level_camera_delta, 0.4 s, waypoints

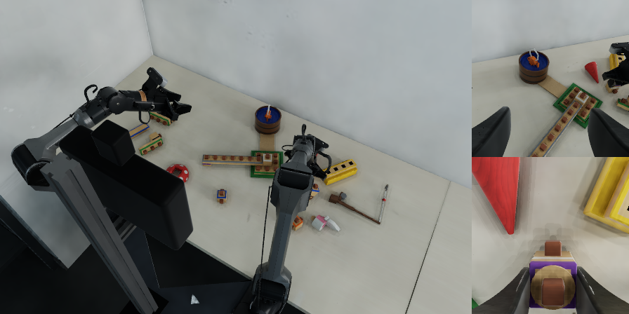R 242 1134 799, 17 97 19, 73 0 -68, 31. L -169 829 844, 73 50 45, 56 -8 -82, 57. Camera 1176, -1 79 61, 100 1 0

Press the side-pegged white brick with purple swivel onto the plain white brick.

R503495499500501500469 L500499501500500500501
